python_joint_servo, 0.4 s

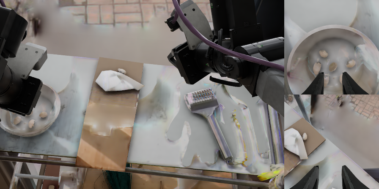R joints 16 108 93 -30 -11 -15, 492 -135 121, 62 38 -69, 57 -82 5, 28. L joints -18 112 98 -56 1 3, 429 167 57, 32 -12 -94, -36 -93 -1, 21. Camera -6 2 714, 56 -8 -82, -5 -100 6
right.servo_j([0.277, 1.879, 1.626, -0.532, -0.197, -0.265])
right.gripper.move(0.028)
left.servo_j([-0.319, 1.953, 1.706, -0.978, 0.011, 0.045])
left.gripper.move(0.021)

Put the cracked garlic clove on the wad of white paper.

right.servo_j([0.340, 2.181, 1.932, -0.658, -0.379, -0.506])
right.gripper.move(0.005)
left.gripper.move(0.022)
